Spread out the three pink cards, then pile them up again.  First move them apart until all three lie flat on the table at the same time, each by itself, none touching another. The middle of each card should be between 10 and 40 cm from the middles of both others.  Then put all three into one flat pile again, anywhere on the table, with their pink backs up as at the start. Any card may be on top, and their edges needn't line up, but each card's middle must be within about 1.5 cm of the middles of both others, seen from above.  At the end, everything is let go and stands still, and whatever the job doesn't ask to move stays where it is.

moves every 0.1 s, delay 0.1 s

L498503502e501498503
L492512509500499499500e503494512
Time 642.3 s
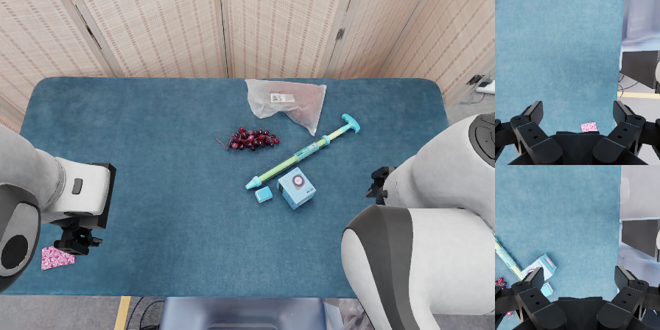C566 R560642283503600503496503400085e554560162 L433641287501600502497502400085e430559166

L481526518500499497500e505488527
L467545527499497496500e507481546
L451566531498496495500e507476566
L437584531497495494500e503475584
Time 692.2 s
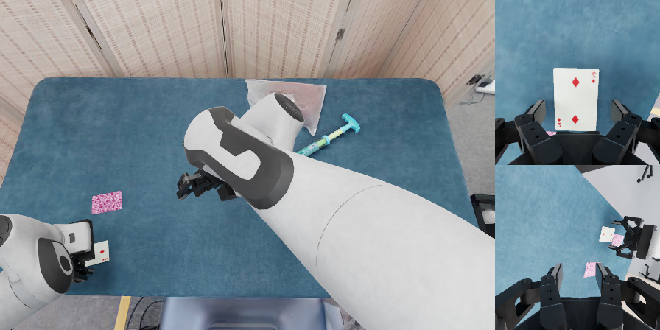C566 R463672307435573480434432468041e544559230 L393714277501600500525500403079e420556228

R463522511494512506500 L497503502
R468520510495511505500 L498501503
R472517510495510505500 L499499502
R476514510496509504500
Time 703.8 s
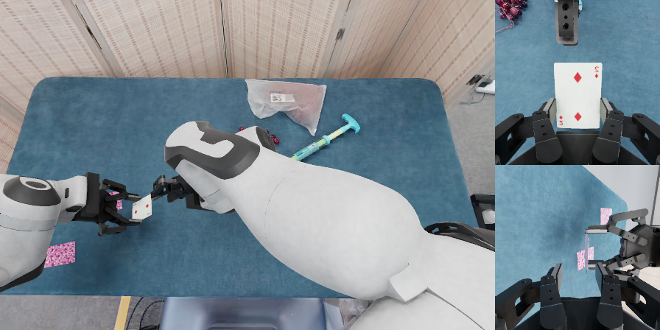C566 R446683310424564488437423489041e539566242 L429693305563577511516500401053e424556228

L498513506
L498511501
L498507499
L498502498
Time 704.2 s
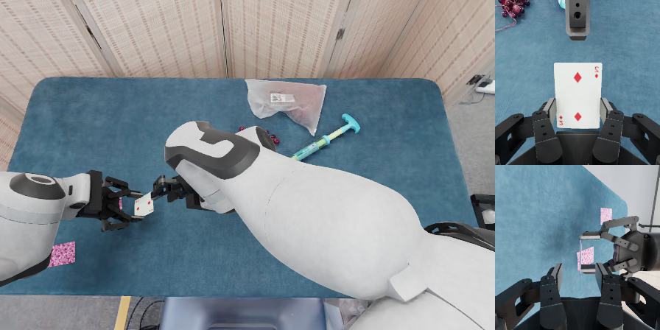C566 R446683310424564488437423489041e539566242 L429697307563577510516500401053e424557232

L499497499
L500495499
L501495499
L501495499
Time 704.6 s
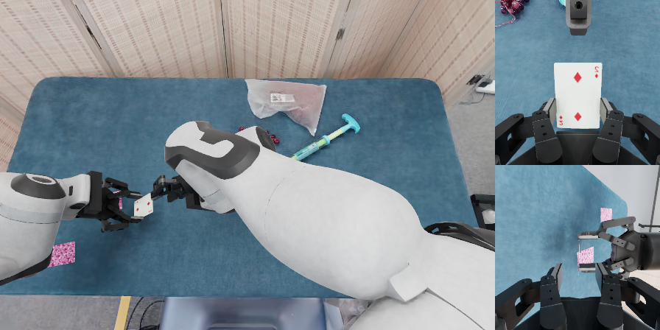C566 R446683310424564488437423489041e539566242 L428698307563577510516500401053e423558233

L501495498
L501495498
L501496498
L501496498
L501498497
L501499496
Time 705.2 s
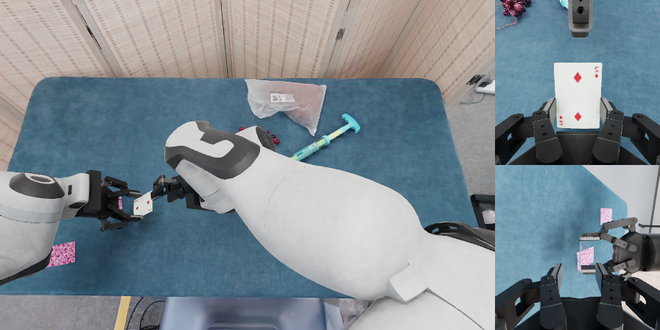C566 R446683310424564488437423489041e539566242 L428697307563577511516501401053e423557233

L502500495
L501501496
L501501497
hold
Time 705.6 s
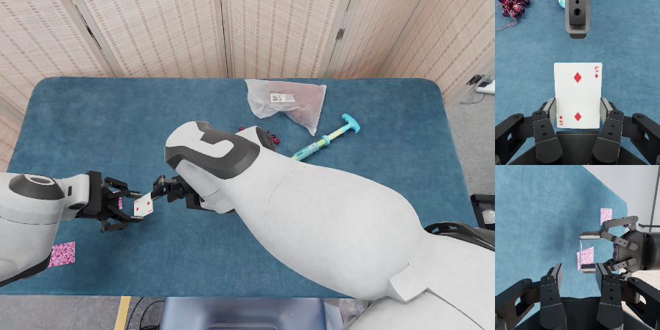C566 R446683310424564488437423489041e539566242 L429697306564577510516500401053e424557232

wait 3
R494504499
R488507497
R482511496
R479514497
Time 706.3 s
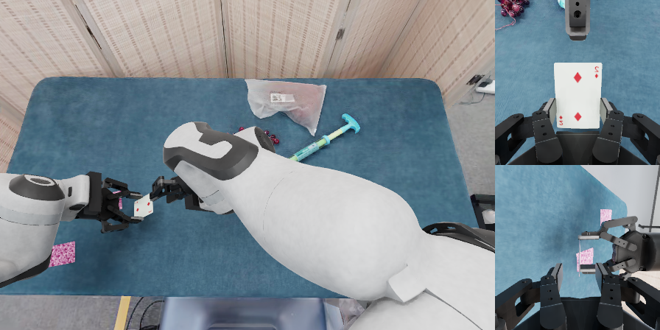C566 R445683308424564487437423489041e538566242 L429697306564576510516500401053e424557232

R481516500
R483517503500501499495
R486516505501501499495
R488515506501502499495
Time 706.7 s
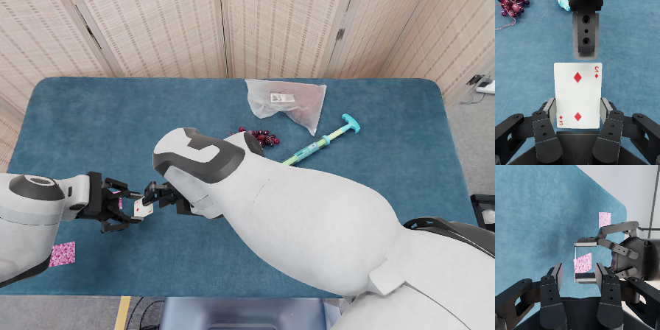C566 R440686306424564486437423489036e536568244 L429697306564576510516500401053e424557232

R489514505
R491511505
R491511504501502500492
R491511504501502500492
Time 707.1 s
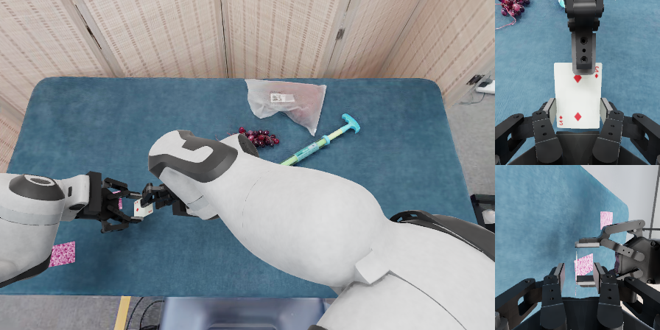C566 R438688306424564486437423489036e535570245 L429697306563577510516500401053e424557232

R492510504501502500492
R494509504
R496508505
R497506505
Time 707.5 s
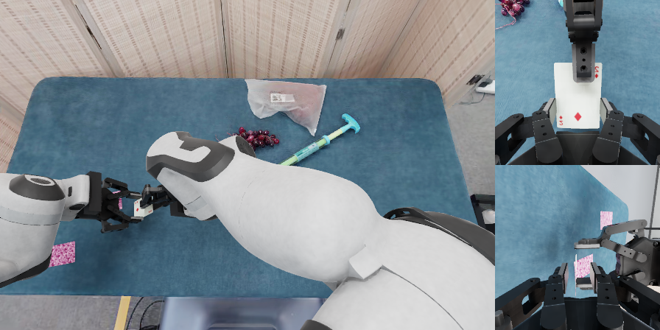C566 R437689306424563485437423490028e534570246 L429697306563577510516500401053e424557232

R497506505
R497506505
R497505504
R498504502
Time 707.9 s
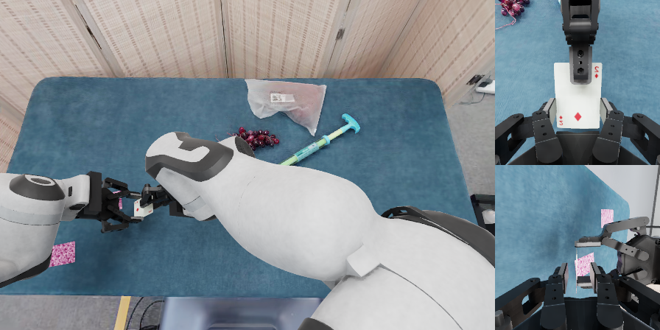C566 R436690307424564487437423491028e534571247 L429697306563577510516500401053e424557232

R499503502
hold
hold
R501498500
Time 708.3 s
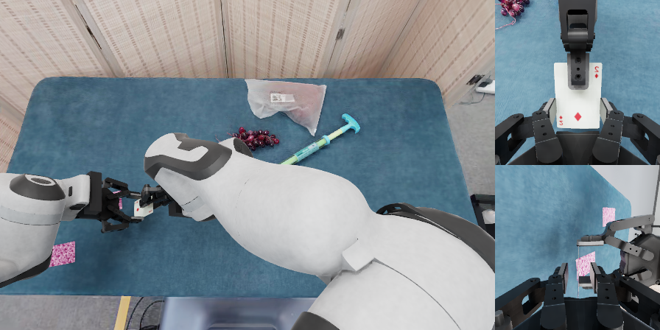C566 R436691307424564488437423490028e533572248 L429697306563577510516500401053e424557232

R501498500
R502498499
R502499499
R502499499
R502499499
R502499499
R501499499
R501499498
R501499498
R501499498
R501499498500499500472
R501499498500499500472
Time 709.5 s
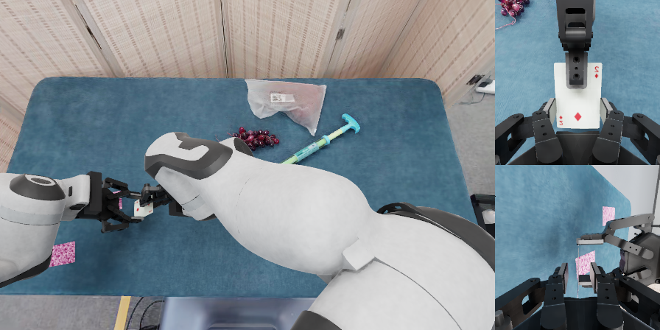C566 R436691308424564488437423490027e533572248 L429697306563577510516500401053e424557232

R501499498500499500473
R501499498500499500488
R500498498
R500498498
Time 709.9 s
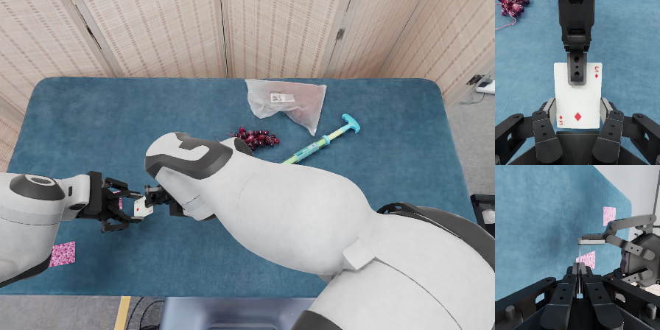C566 R436691308424564488437423489002e533572248 L429697306563577510516500401053e424557232

R500498498
R500498498
R500498498
R500498498
R500498498
R500498498
R500498498
R500498498
R500498498
R500498498
R500498498
R500499498
R500499498
R500499499
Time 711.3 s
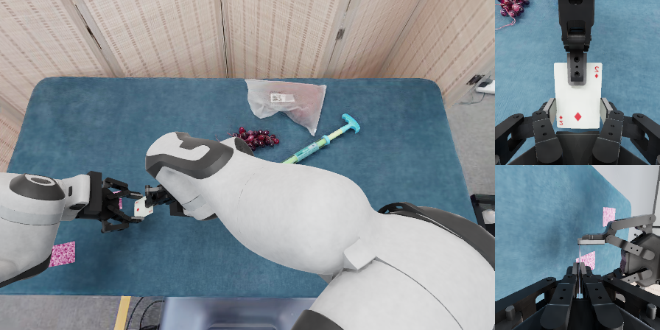C566 R436691308424564487437423489002e534572248 L429697306564577510516500401053e424557232

R500499499
hold
hold
L498501501
L498501501500500501533
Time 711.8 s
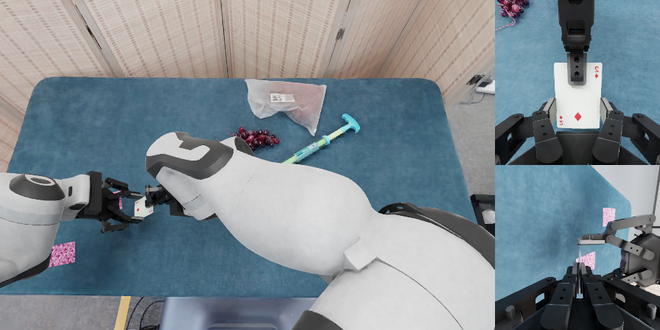C566 R436691308424564487437423489002e534572248 L429696306564576510516500401053e424557232

L498501501500500501533
L498501501500500501533
L499501501500500500526
R503506505502502498498 L500501500500500500513
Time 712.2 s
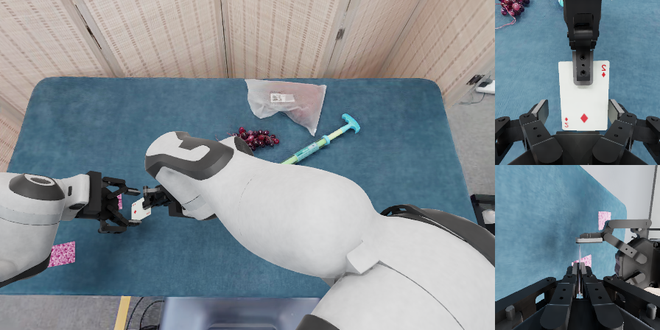C566 R435689306423562485438422490002e534571247 L428697306563577510516500401085e424557232

R503509506502502498498
R502510507502502498498
R501509507
R499507506
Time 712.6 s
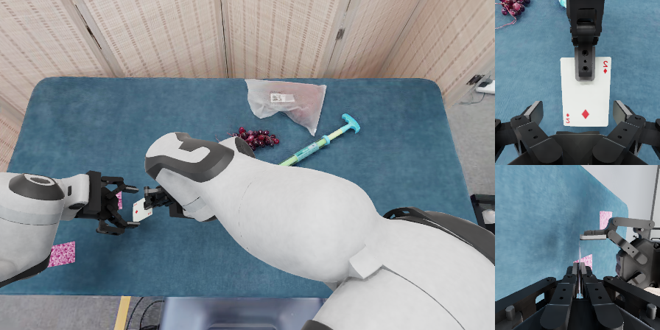C566 R437690306424564487437423490002e534570246 L428697306563577510516500401085e424557232

R497506504
R496505503
R496503503
R496501503
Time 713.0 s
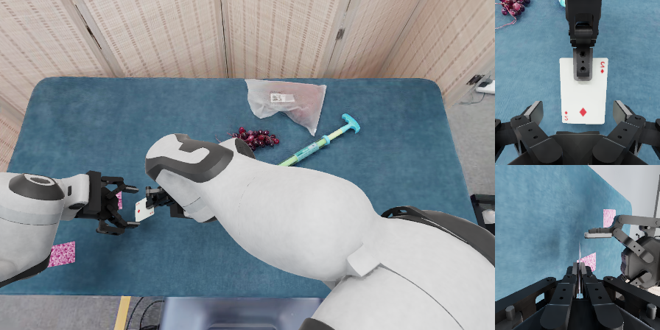C566 R437691306425565487436424490002e534571247 L428697306563577510516500401085e424557232

R496499504
R497498503
R498499502
R500499501509493502498
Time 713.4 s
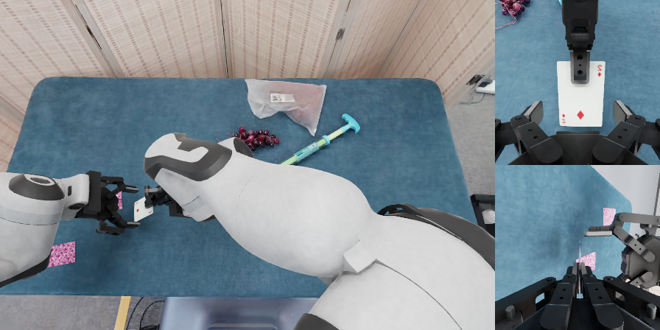C566 R436691308424564488437423489002e533571247 L428697306563577510516500401085e424557232

R500500500517486503498
R500500499532473505498 L502501500
R500499499542464507498
R500499499550457508498
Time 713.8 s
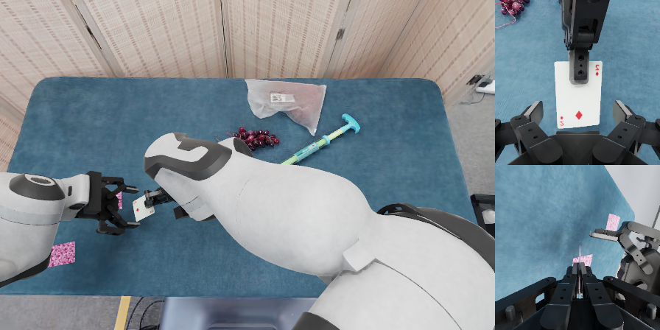C566 R436691307425564488447429454002e534572248 L429697306563577510516500401085e424557232

R501498500553455508498
R502498500554454508498
R502498500555453508498 L501500501
R502499499555452508498
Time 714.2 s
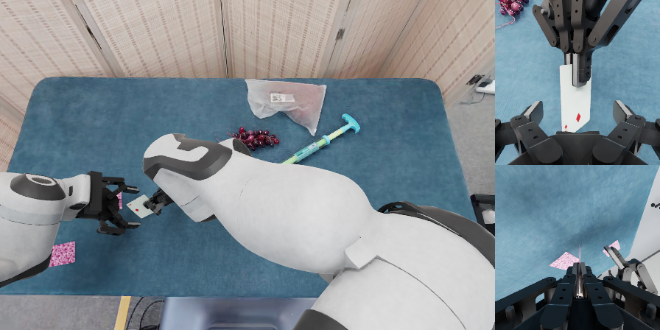C566 R435691308424564488487468406002e534572248 L429697306563577510516500401085e424557232

R503499499555452508498 L501501501
R503500499555452508498
R503500499555452507498
R503500498555452507498
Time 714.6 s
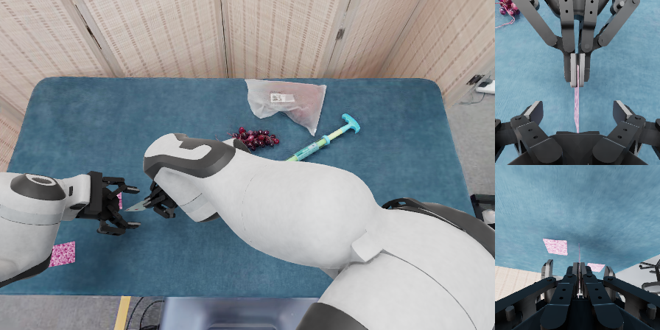C566 R435691308424564489535526410002e536572250 L429697306563577510516500401085e424557232

R503500498555452507498
R503499498556451507498
R504499498556451507498 L500501501
R504500498547459506498
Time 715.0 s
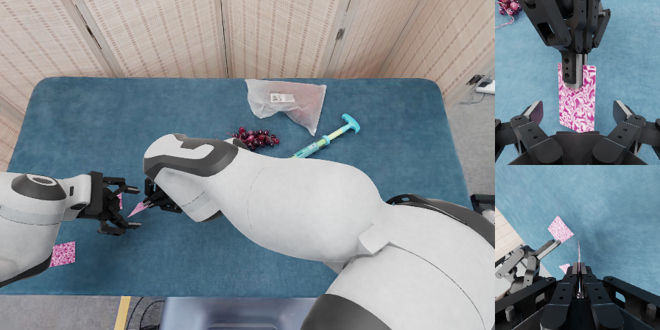C566 R435691308424564489564570467002e537573251 L429697306563577510516499401085e424557232

R504500497538466505498 L500501501
R504500496523479503498
R504500496512488501498
R504501496505494500498
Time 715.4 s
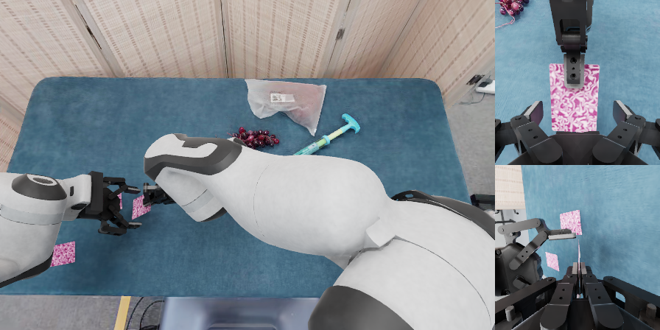C566 R435691308424564489563577507002e539574252 L429697306563577510516499401085e424557233

R504501496502496499498
R504501496
R504501496
R504500497
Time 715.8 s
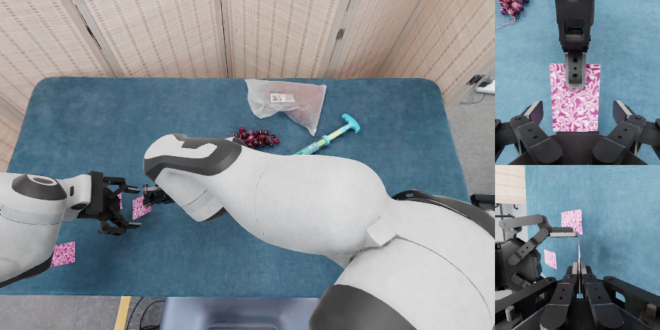C566 R435691308424564488563577511002e539574252 L429697306563577510516500401085e424557233

R504501497
R503501497
R502501497
R501500498
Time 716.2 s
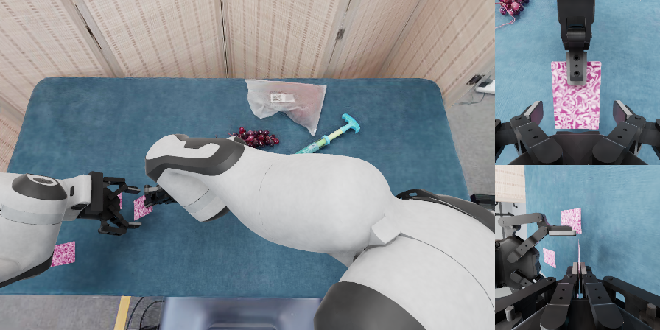C566 R436691307424564488563576512002e540574252 L429697306563577510516500401085e424557233

hold
hold
hold
hold
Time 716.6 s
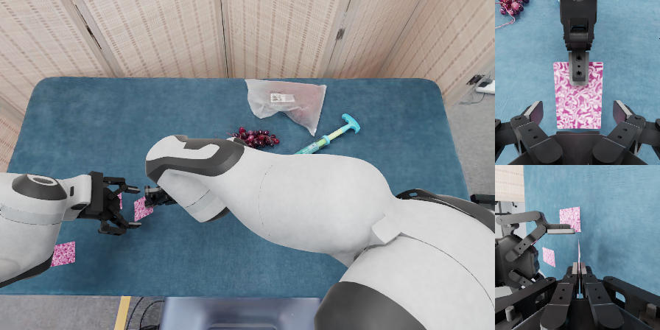C566 R436691307425565488564576511002e540574252 L429697306563577510516500401085e424557233

hold
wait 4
L501500500500500500491
L501501500500500500491
L501501499500500500481
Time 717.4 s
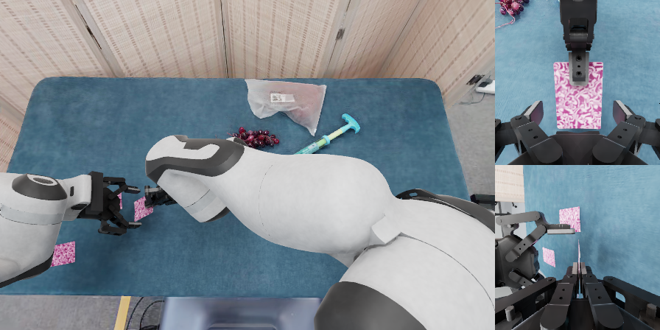C566 R436691307425565488564576511002e540574252 L429697306563577510516500401076e424557233

L501501499500500500490
L500500499500500500491
hold
hold
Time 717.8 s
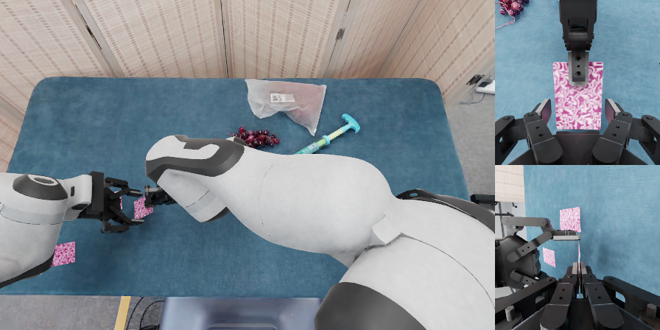C566 R436691307425565488564576511002e540574252 L429698306563577510516500401066e424557233

hold
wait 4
L500500499500500500492
L500500499500500500492
L500500499500500500492
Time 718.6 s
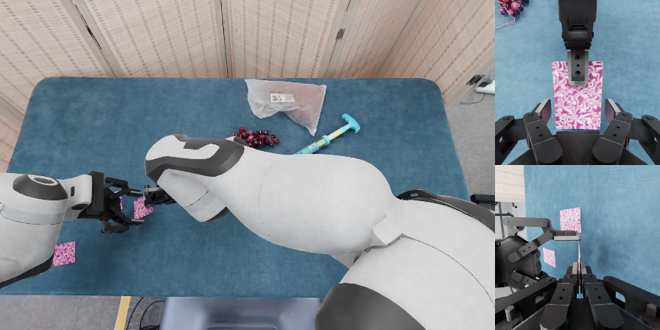C566 R436691307425565488564576511002e540573252 L429698306563577510516500401058e424557233

hold
hold
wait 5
L500500500500500500487
L500499500500500500487
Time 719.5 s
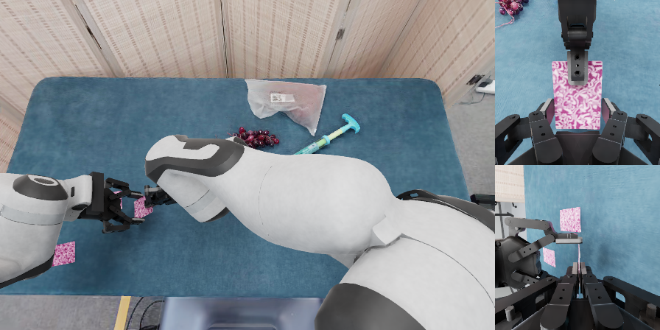C566 R436691307425565488564576511002e540573252 L429698306563577510516500401058e424557233

L500499500500500500487
L500499500500501500493
L500499500500501500493
L500499500500501500493
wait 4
L500499500500501500460
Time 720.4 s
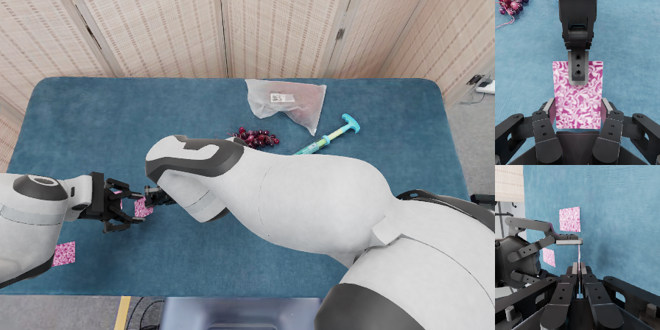C566 R436691307425565488564576511002e540573252 L429698306563577510516500401053e424557233

hold
hold
hold
hold
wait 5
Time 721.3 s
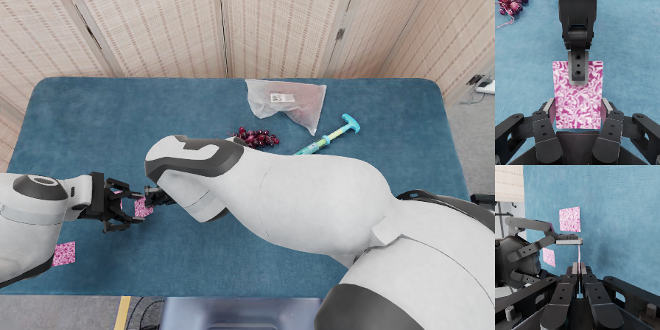C566 R436691307425565488564576511002e540573252 L429698306563577510516500401053e424557233

hold
hold
hold
R499500500500500500540
R499500500500500500540
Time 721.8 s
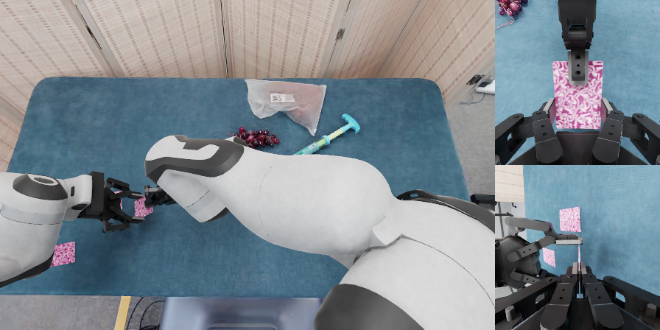C566 R436691307425565488564576511002e540573252 L429698306563577510515500401053e424557233

R499500500500500500540
R500500501500500500530
R500500501500501500517
hold
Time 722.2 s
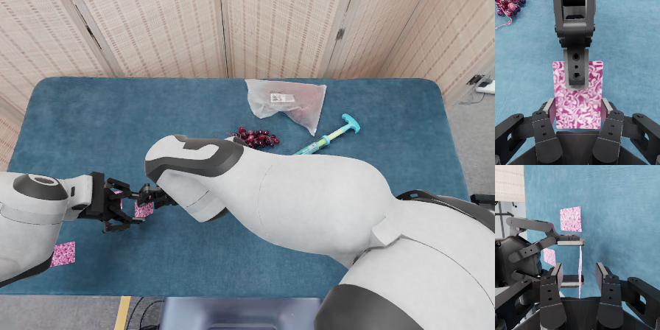C566 R436691307425565487564576511045e540573252 L430698306563577509514500401053e424557233

hold
hold
hold
hold
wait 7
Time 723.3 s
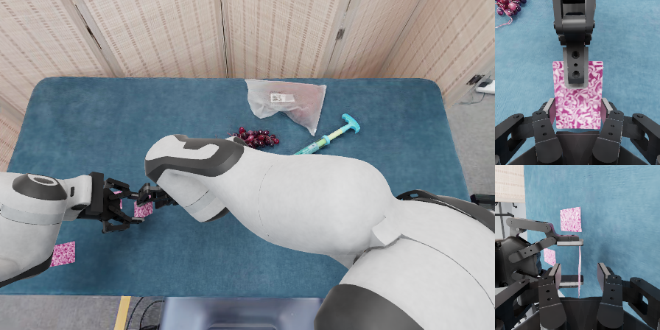C566 R436691307425564488564576510045e540573252 L429698306563577509515500401053e424557233

R505497500
R509493501
R520484502
R530476503
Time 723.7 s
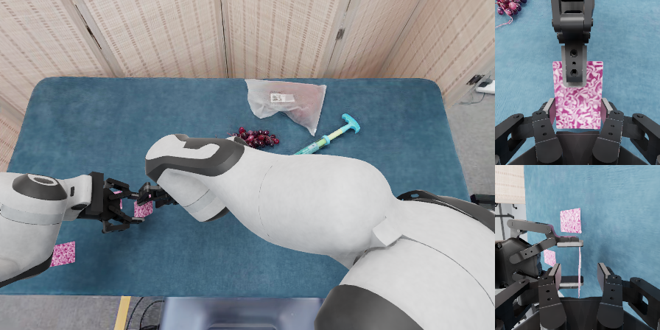C566 R437690308424565489564576510045e541572251 L429698306563577509515500401053e424557233

R539469501500499500510
R544465499499498500510
R538471496499498499510
R538472494499497499516 L497500501500500502490
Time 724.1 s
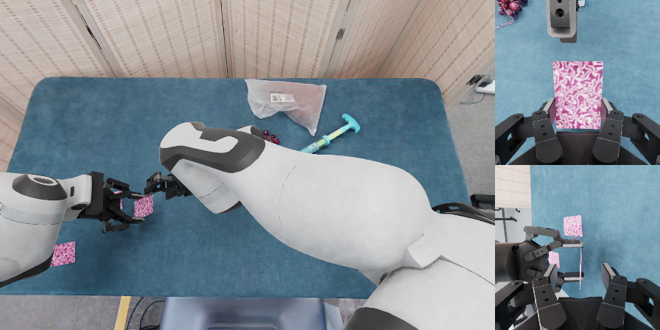C566 R446681312423563491563577510055e544567245 L429698306563577510515500401053e424557233

R539473492499497498515 L493500502500500504490
R534479491499496498515 L492501502500500504490
R537478493499497498518 L481500504498500511490
R539476494498497498515 L471500506497500517490
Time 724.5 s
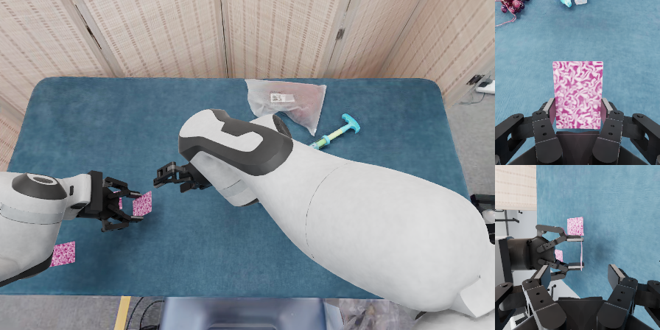C566 R454672313423563491562578510070e547562237 L427698307561579511517500401053e424557233

R539477494498496498515 L462502507496500522490
R538478494498496497500 L460503509496501524490
R531483493499497497500 L460506508495501524490
R524489491499497497500 L460510508495501524490
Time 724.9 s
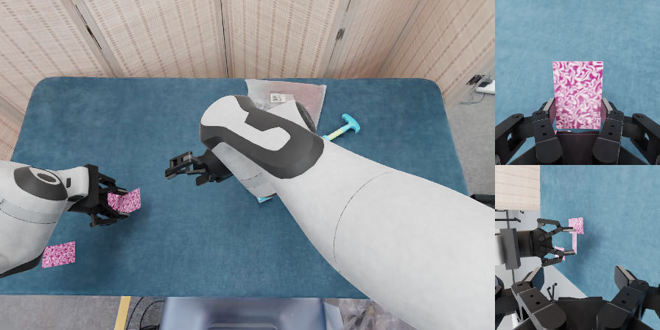C566 R464665315423563491562578510085e549558231 L415699310542590508519500402053e424557232

R515496489498497497500 L460514508495501524490
R510501488498496497500 L459519509495502525490
R508504489498496498500 L470519506496502518490
R508504490498496498500 L472522507495502517490
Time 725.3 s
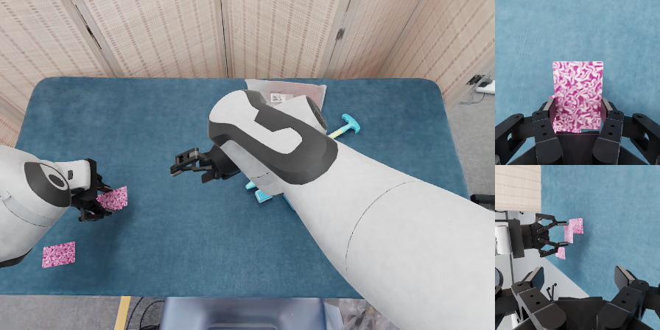C566 R466663314423563491563577510085e549557228 L404700312521598506521501402053e425558233

R507504491498496498500 L473523507495502516490
R507504491498496498500 L472523508495502516490
R507503493499498498500 L478519508496503513490
R505502496 L482520507497503511490
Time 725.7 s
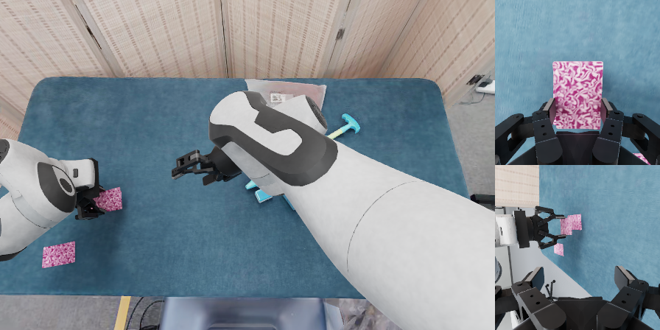C566 R467664313424564489563577511085e549557228 L398704313509600503521501402053e426559237

R503500497 L485519506497503509490
R500499498 L487519504497503508490
R499498499 L489517504497503507490
L491517504498503506490
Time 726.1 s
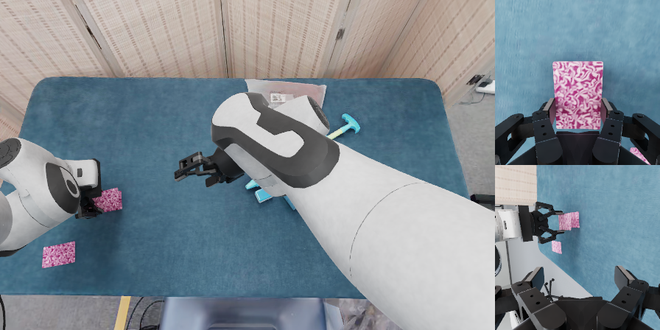C566 R468664312425565488564576511085e549557228 L395707314505600502521500402053e426561241

L493517504498503505490
L494518503498503505490
L496518503498503504490
L497515503498503504490
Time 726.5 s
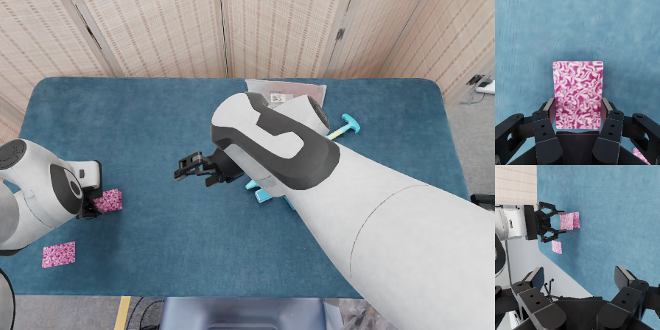C566 R468663312425565488564576511085e549557227 L394710314503600501521500402053e426562244

L498512504499503503490
L499510504499503503490
L499508504499503503490
L499508504499503503490
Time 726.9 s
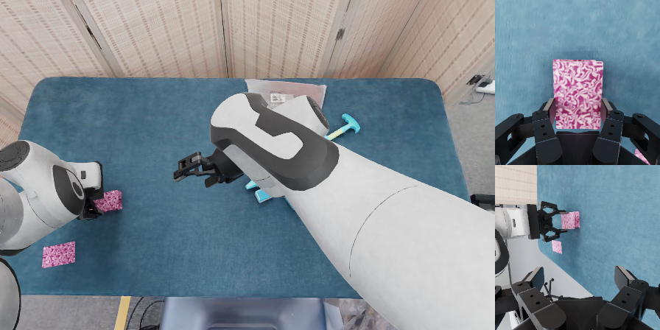C566 R468663312425565488564576511085e549557227 L394711314502600501521500402053e427563245

L499508504499503503490
L499508503499502502490
L499507502
L499504501
hold
